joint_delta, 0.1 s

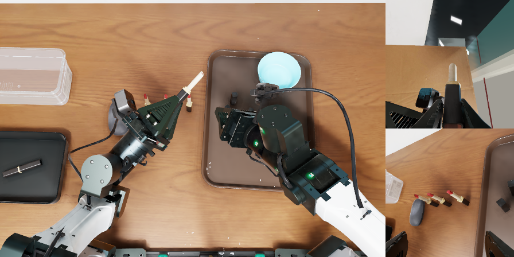R joints 36 67 45 -11 1 42, 305 -41 216, 69 46 -55, 12 -83 -55, 64. L joints -19 74 14 79 27 -108, 297 76 293, 66 -69 29, -11 30 95, 14. Camera 26 42 908, 34 0 -94, 0 -100 0

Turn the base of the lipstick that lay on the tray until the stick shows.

R482503602439384619501 L500500500500500499486
